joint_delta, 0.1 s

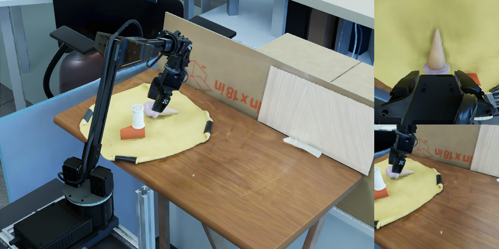R joints 18 28 -5 17 83 45, 320 151 44, -36 21 -91, -53 -85 2, 55. Camera -528 -784 861, 58 57 -57, 70 -71 0

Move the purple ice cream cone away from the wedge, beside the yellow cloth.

R497508509501485487501
